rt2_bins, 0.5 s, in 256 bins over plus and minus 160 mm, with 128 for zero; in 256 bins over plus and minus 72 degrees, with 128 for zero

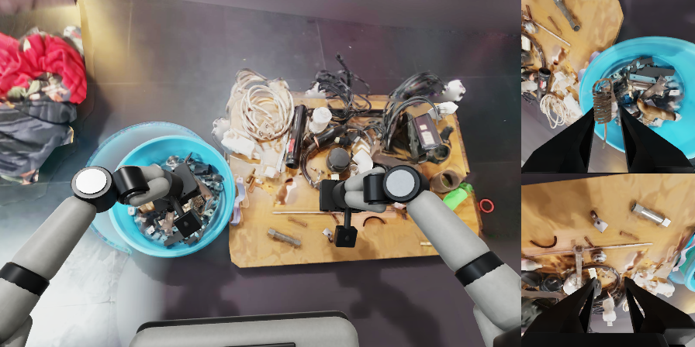R 455 -212 121, 15 8 -99, 6 99 9, 45. L 473 118 139, 7 -32 -95, -44 84 -31, 36. Camera 262 -2 891, 33 -5 -94, -4 -100 4

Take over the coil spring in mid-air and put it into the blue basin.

0 133 114 98 122 128 127 121 139 157 78 156 135 142 255
